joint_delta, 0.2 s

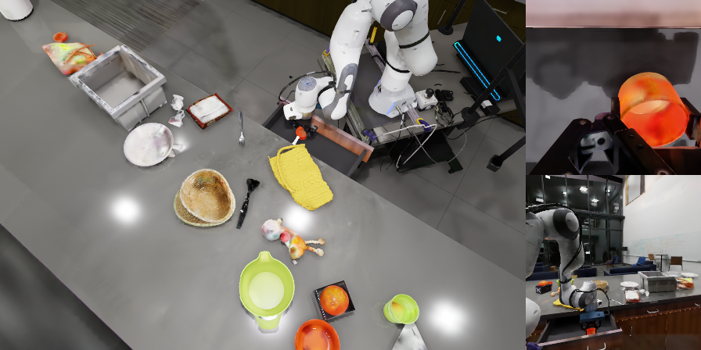R joints 7 23 -2 -149 5 170 -38, 413 29 -95, -3 -1 -100, -62 78 1, 57. Camera 809 853 1235, -11 -44 -89, -96 26 -2

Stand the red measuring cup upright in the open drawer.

R491505509496504526495467
